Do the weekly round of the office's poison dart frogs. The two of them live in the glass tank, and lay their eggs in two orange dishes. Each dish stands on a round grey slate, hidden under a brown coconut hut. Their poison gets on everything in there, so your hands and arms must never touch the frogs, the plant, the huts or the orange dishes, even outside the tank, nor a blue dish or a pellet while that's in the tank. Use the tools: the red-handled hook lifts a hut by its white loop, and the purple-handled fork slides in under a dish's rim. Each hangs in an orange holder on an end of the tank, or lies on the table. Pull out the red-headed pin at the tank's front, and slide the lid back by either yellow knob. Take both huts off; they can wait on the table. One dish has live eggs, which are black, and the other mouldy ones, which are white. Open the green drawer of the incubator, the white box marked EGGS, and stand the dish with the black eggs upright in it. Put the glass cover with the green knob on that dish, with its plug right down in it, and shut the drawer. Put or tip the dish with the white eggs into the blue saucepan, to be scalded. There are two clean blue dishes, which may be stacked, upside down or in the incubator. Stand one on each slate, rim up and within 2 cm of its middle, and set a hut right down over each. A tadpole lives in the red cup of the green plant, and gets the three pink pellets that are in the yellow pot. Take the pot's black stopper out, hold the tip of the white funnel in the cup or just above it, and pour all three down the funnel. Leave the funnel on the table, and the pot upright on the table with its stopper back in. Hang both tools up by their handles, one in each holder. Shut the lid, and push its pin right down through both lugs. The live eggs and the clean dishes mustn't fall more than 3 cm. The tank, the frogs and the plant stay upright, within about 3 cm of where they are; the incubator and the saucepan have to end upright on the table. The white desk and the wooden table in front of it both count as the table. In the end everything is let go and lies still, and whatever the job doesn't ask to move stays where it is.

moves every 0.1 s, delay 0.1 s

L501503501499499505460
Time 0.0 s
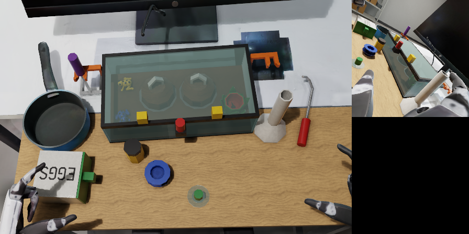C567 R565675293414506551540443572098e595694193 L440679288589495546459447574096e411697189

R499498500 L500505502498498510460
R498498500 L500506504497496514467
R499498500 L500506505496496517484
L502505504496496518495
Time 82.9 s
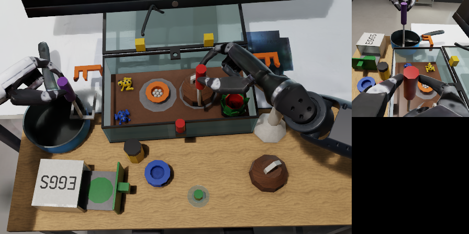C567 R509664342410543503501495600020e598634280 L442665337586550505494500600018e406676259

hold
R501503506498500500490
R502506513496500500490
R501504510
R499501504
R498499504
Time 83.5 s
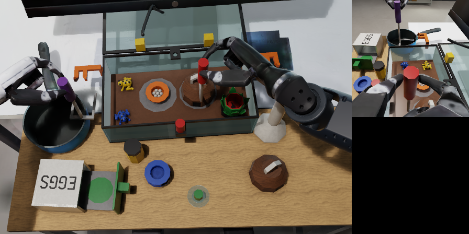C567 R510665346410543503502498600020e596634281 L442665337586550505494500600018e406676259

R498498508
R498497514e490493507
R498496517e489492508
R498494515
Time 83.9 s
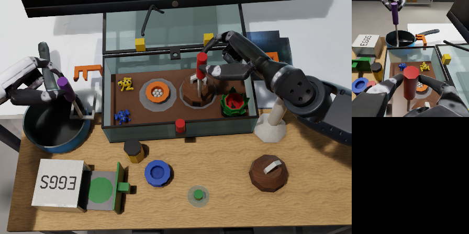C567 R510665349410543502502499600020e595633282 L442665337586550505494500600018e406676259

R497494511501499501490
R498497505
hold
R500498499
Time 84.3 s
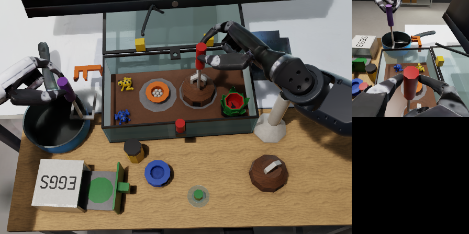C567 R509663353409542502501498600020e592632284 L442665337586550505494500600018e406676259

R501496499
R501490499
R500485499
R501478499
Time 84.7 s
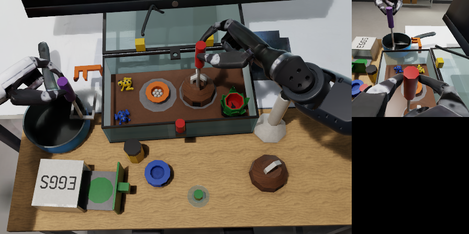C567 R509661353409542502501498600020e592631284 L442665337586550505494500600018e406676259

R500472499
R501479500e501482500
R501489500e500488500
R501496500
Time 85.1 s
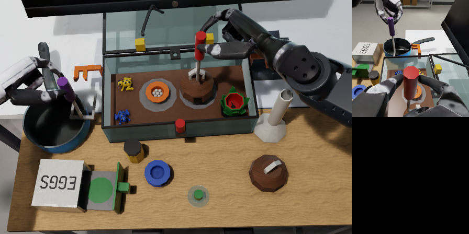C567 R509654353409541501501499600020e593626284 L442665337586550505494500600018e406676259

hold
hold
hold
hold
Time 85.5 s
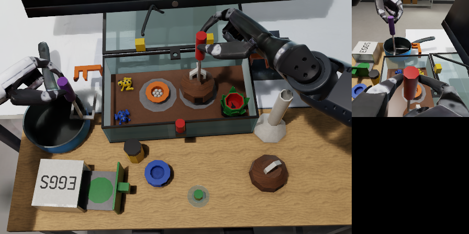C567 R509654353409542501501499600020e593624284 L442665337586550505494500600018e406676259

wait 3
R500485500
R500470500
R500459500
R500456500
R500463500e498468497
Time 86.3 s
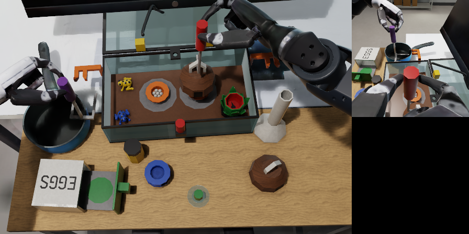C567 R509643353409541501501499600020e593618283 L442665337586550505494500600018e406676259

R501464501501501499490e497467496
R501461502
R501461502
R511465502
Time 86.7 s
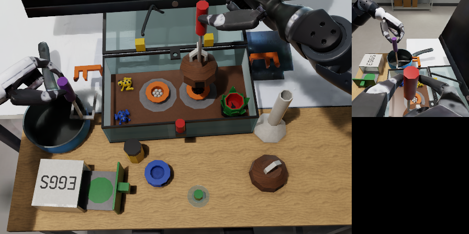C567 R509628353409542501501499600020e593607281 L442665337586550505494500600018e406676259

R521469502501502499490e506473488
R523474504e506474487
R528483504502502499490
R534492503502502500490
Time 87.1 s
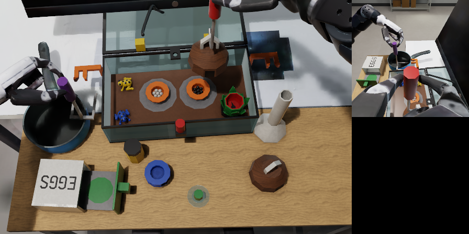C567 R515620353409542502502500600020e594600278 L442665337586550505494500600018e406676259

R537500504
R540502505500503499490 L501489498500504500490
R541503505500503499490e515497487 L502479496500508500490
R537503505500503499490e513497488 L501475497501508501490e484476507
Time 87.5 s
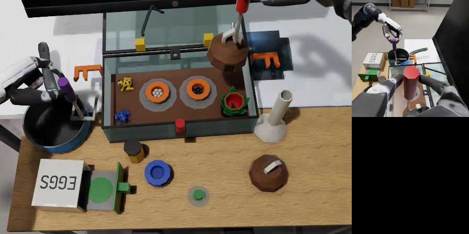C567 R529619354409542504503498600020e601599273 L443662336587549499500501600018e405673260

R537501504500503499490 L505472498502510501490e483470509
R538499503 L507471497501512502490
R537501504501503500490 L507472498501511502490
R539503505500504500490 L516476500501512501490
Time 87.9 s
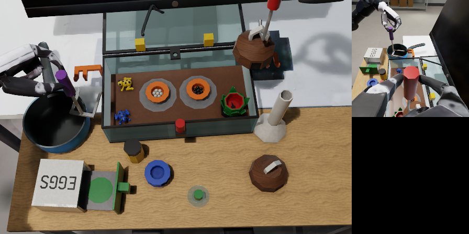C567 R541618355410543506505497600020e605599270 L445653335586550488513501599018e401665264

R540504503 L525481502500514500490e501472517
R537504504500503499490 L527484502500513499490e501473515
R538504504500504499490 L526488504500512501490
R538505503 L528488505500513500490
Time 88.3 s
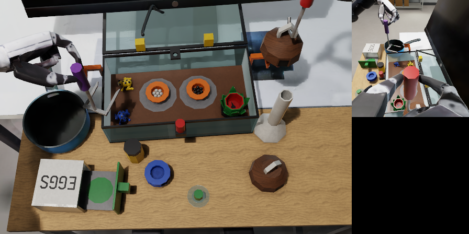C567 R554619356410543508508497600020e609601267 L454647334583549472531501595018e403656270

R536505503 L530489504500513499490
R533515504500503499490 L536489503500514499490e517476521
R529527503 L538489503499516499490e520471522
R524529502 L529491505500512501490
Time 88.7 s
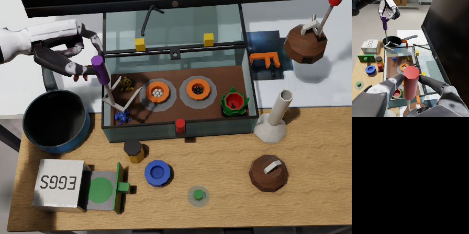C567 R566620357410542510509496599020e611603265 L465644335577547457548501588018e409649278

R514535501 L530489504500512501490
R504540500 L534489503500514500490
R500539500 L535489503500513499490e532473519
R500542499 L529502502500505499490e514488508
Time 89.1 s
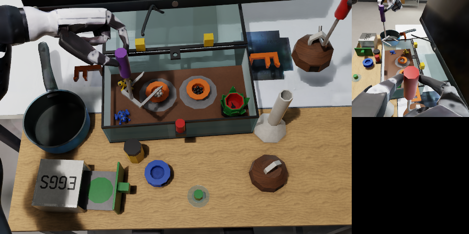C567 R571631357410543511511496599020e613609265 L476641337568547444562502578018e418642285

R501544500e504528502 L519518503500497501490
R501541500e504529502 L511524501498496501490
R502542500498502501490 L498532499498490501490
R502545500 L490536500499483500490e466529477
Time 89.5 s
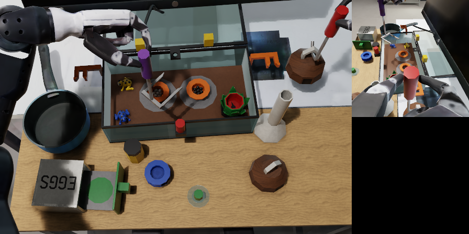C567 R571646357410543512511495599020e614617266 L484646338571547448559501581018e419643285

R501532499 L488528497499489500490e472519481
R499528499 L484532496498489502490
R500526500e500523501 L488532497500485501490
R501521501e501522500 L492526495500489501490
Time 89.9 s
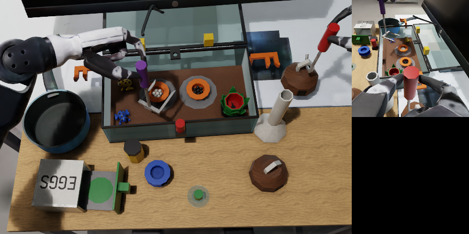C567 R571654357411543511511496599020e614623267 L481655339579547461544501590018e411650279

R501523500 L490528495498490501490
R501524499 L492524498499489500490
R499522499 L492522498500490500490
R499515499 L493517497499494500490
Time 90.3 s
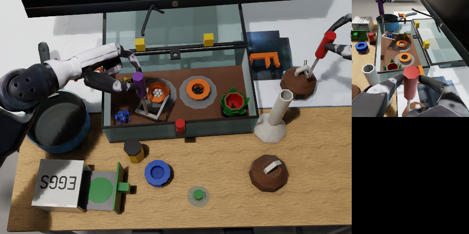C567 R571661357411543512512497599020e614629267 L478664338584547473530501595018e407658273

R500512500e500515499 L497514498
R500510500e500516498 L499511499e495499496
R500512499 L500510500e495497498
R500514498 L499511499
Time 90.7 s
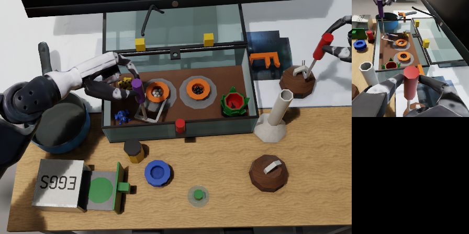C567 R571663357411543512511495599020e613633267 L477670337585546476526502596018e405660270

R500512499 L498509500
R500510499 L499508500
R499509499 L500510500
R499508499e499513498 L500508500
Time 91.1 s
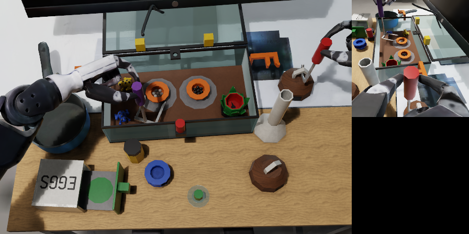C567 R571666357410543512512496599020e613635267 L477672337585547476526502596018e404660269

R499506499e500512498 L500505500e497497499
R500506499 L501503500e497496500
R500508499 L501502499
R499506499
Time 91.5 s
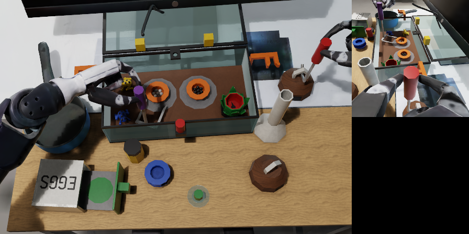C567 R571666357410543512512495599020e613638266 L477675337585547475527503596018e404661269

R499505499
R500504499
R500502500
hold
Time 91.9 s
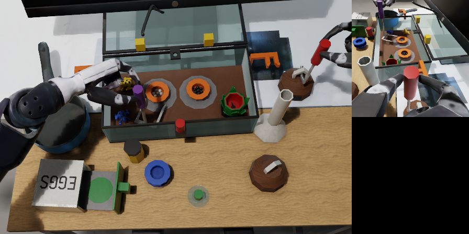C567 R571668357411543512512496599020e613638266 L477675337585547476526502596018e404660269

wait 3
L500508502501498500490
L500517503502497500490
L501515501
L502511498
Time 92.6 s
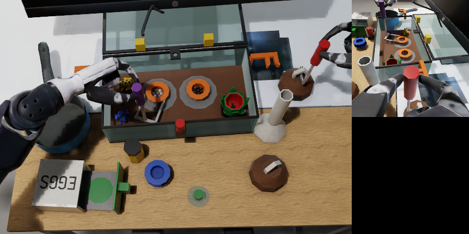C567 R571668357411543512511496599020e613638266 L476676338586547479524500597018e404661269

L504504505
L505501511
L508500516
L509500519
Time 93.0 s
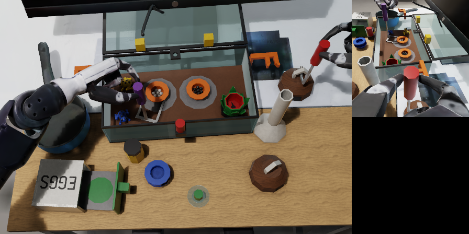C567 R571668357411543512511496599020e613638266 L477678341586547480522500597018e406662270

L510500520
L510500520
L509500513
L507501507
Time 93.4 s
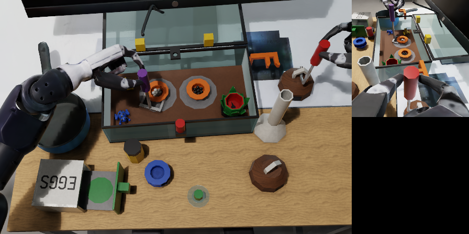C567 R571668357411543512511496599020e613638266 L479678349586546480522500597018e412660275

L504502502
L502502500
L501496499
L501490499
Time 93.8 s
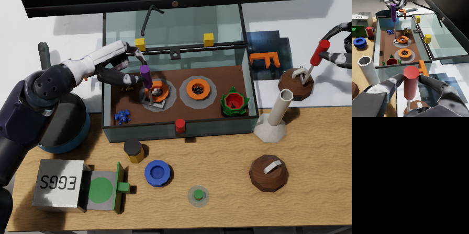C567 R571668357411543512511496599020e613638266 L480677350586546480523500597018e414659277

L500482499
L500476499
L500482499
L500491500
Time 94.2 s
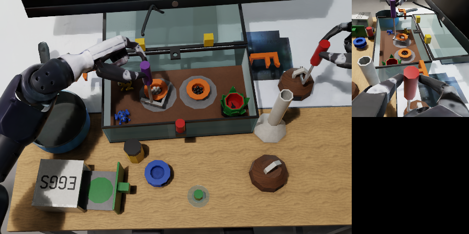C567 R571668357411543512511496599020e613638266 L480670350586547480523500597018e413657277

hold
hold
hold
hold
hold
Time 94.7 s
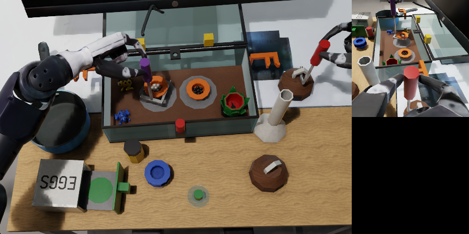C567 R571668357411543512511496599020e613638266 L480670350586548479524500597018e413655278

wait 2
L493488498500499500490
L487475496500498500490
L478460495501497500490
L474451495502497500490
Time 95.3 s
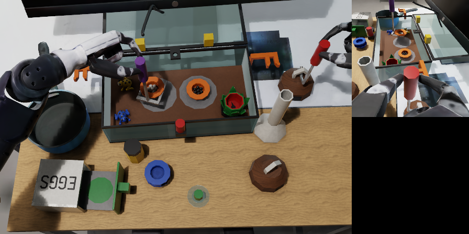C567 R571668357411543512511496599020e613638266 L476663348586547480521502598018e409652276

L471449492503496500490
L470451488503495500490
L470468480502496501490e466475479
L471483475501496501490e464479473
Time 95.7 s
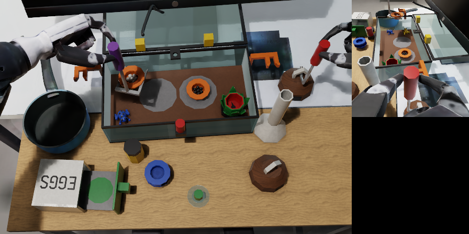C567 R571668357411543512511496599020e613638266 L467646343588545485517500599018e399644271

L473495477500495503490
L469499481500495502490
L466501483501495501490
L466500487501494500490e475484470
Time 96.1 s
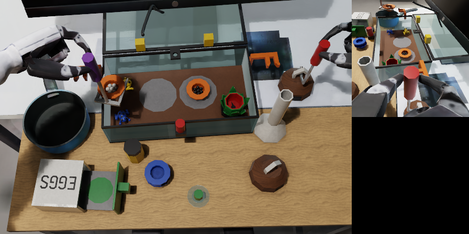C567 R571668357411543512511496599020e613638266 L458644336588546489512501599018e389639263

L465502497501495500490e481481478
L461505508500495503490
L462504513500495502490
L465509509501495501490
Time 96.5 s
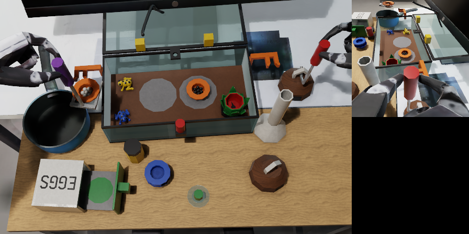C567 R571668357411543512511496599020e613638266 L445645335589546494506500600018e383636255

L466518505500495500490
L468523502499495501490
L470527498499496501490e492502486
L473529495500496501490e492504485
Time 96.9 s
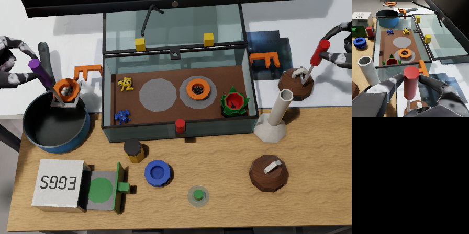C567 R571668357411543512511496599020e613638266 L433650337589546499501500600018e381637252

L473529495500495501490
L481535495499497500490
L488539497
L493537498
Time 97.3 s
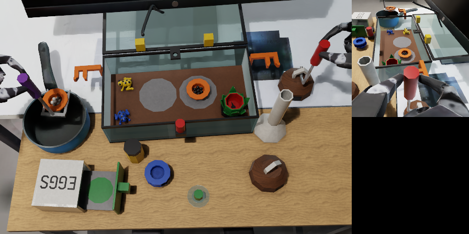C567 R571668357411543512511496599020e613638266 L424662335589546503497499600018e379640247

L499539498
L500541499
L501531499
L502525499
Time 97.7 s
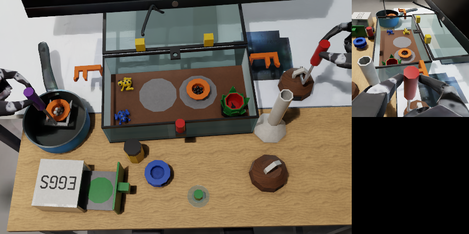C567 R571668357411543512511496599020e613638266 L423673335589546503497500600018e380646247

L501522500
L501517501
L501512500
L501507500
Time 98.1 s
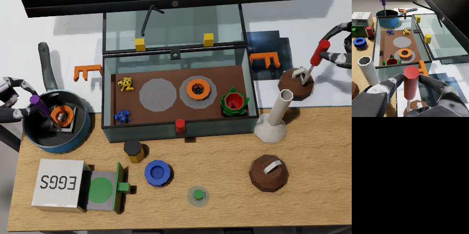C567 R571668357411543512511496599020e613638266 L423680335589546503497500600018e381650247

L501504500e502507499
L500501499e501506497
L500500497
L500500489
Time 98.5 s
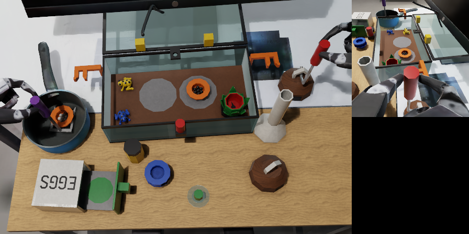C567 R571668357411543512511496599020e613638266 L423681335589546504496499600018e381651246

L500500482
L497501479
L496502478
L498502480
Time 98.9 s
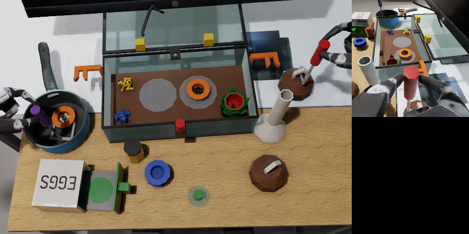C567 R571668357411543512511496599020e613638266 L424681328589546502498499600018e379650242

L498502483
L498501490e497503489
L499503495e499505494
L500501498
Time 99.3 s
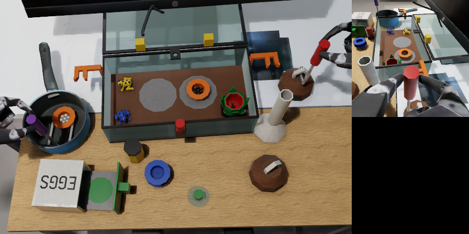C567 R571668357411543512511496599020e613638266 L423680324589546504496499600018e376649237

L502498499
L503486499
L502475499
L501479499
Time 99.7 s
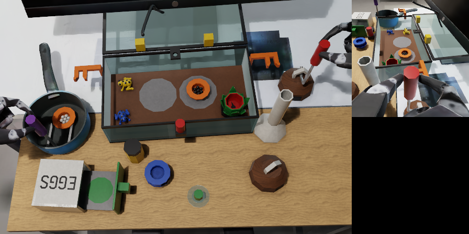C567 R571668357411543512511496599020e613638266 L423678323589546503496501600018e376649236

L500489501
hold
hold
hold
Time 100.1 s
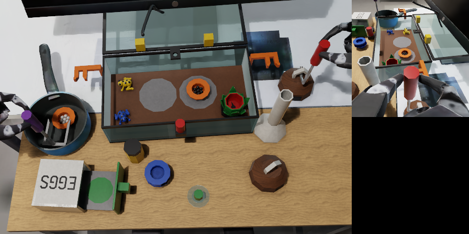C567 R571668357411543512511497599020e613638266 L423674323589546503496500600018e375646236

L510491492500503500490
L519482486500506500490
L529473478500511501490
L535469473501514501490
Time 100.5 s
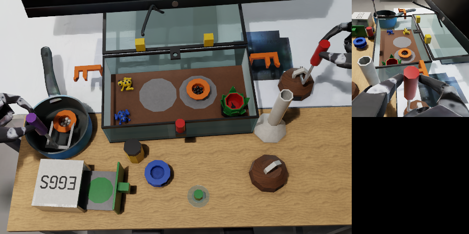C567 R571668357411543512511497599020e613638266 L428670320589546498502501600018e375644235

L536477473501514500490
L533488475500513500490
L530495477500511500490
L519496486500507500490
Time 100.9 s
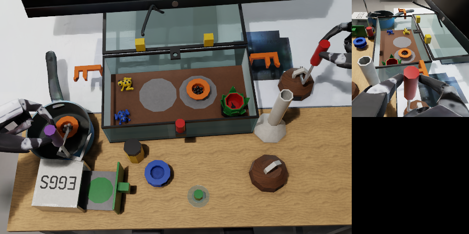C567 R571668357411543512511497599020e613638266 L442662309587547482521500598018e374641236

L520499486500507500490
L525501482500509500490
L532501477500512500490
L532504477500512500490
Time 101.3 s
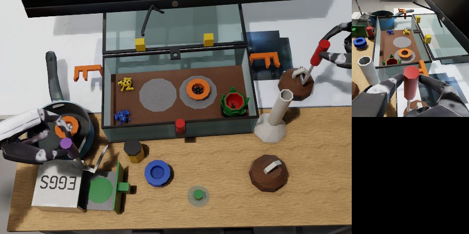C567 R571668357411543512511497599020e613638266 L450662303585546473530500595018e375641237

L532505477501512500490
L532506477500512500490
L530508478500511500490
L526509482500509500490
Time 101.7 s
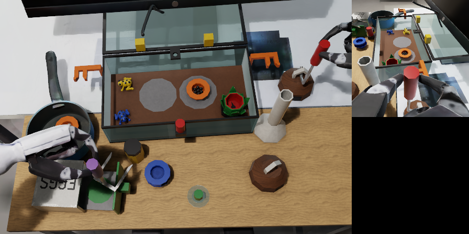C567 R571668357411543512511497599020e613638266 L461664294579546461544500590018e377644240

L521509485500508500490
L517507488500506499490
L512506491500504500490
L507510495
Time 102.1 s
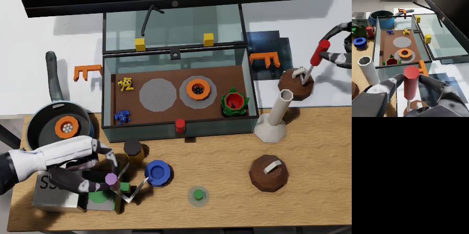C567 R571668357411543512511497599020e613638266 L469666289575546454553500585018e379647244

L503512498
L502514499
L501516499
L500518499498500501490
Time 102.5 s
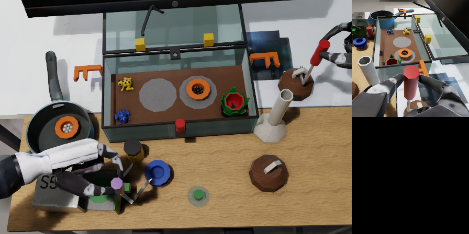C567 R571668357411543512511497599020e613638266 L471667288575546452555498584018e380649244

L499519500
L498521502498499502490
L496521503497498503490
L495520503497497504490
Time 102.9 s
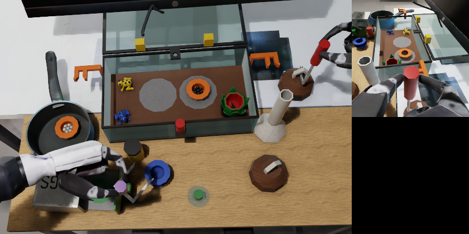C567 R571668357411543512511497599020e613638266 L472667287575545451557495582018e380651244

L494519503497497504490
L494519503497497504490
L494519503496497505490
L494519504496497505490
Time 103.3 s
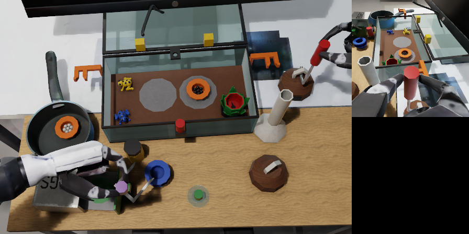C567 R571668357411543512511497599020e613638266 L472667287575544451557494582018e380651244

L494519504496497505490
L494519503496497505490
L493519503496497505490
L495510503497496504490
L496500502497496503490
L498502500495492500490
L501504498495488497490
L503505494494486495490
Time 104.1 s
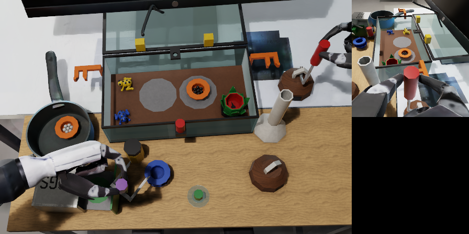C567 R571668357411543512511497599020e613638266 L472667288579543456550497587018e380651243

L505505491493486495490
L502505493495492497490e496496493
L503505494495493497490e496493496
L503504496495490497490
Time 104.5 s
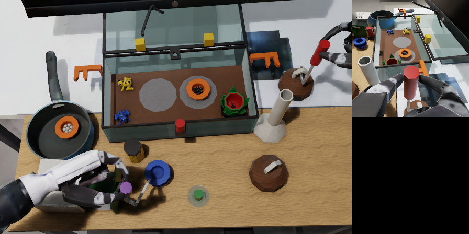C567 R571668357411543512511497599020e613638266 L474667286588534467535499594018e378652239

L504504494496493498490
L504502494497495497490
L503501497497493497490e498494501
L502501497498496498490e498492502
